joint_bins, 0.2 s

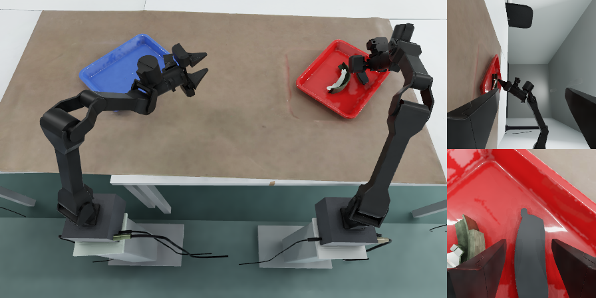R joints -17 142 122 -38 -13 -19, 587 -557 42, 56 6 -83, 9 -100 -1, 44. L joints -31 118 67 51 25 -90, 451 58 193, 56 -83 1, 0 1 100, 64. Camera -158 -8 835, 43 0 -90, 1 -100 1

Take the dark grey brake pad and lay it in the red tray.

127 124 130 122 128 128 132 128 128 128 128 128 128 191
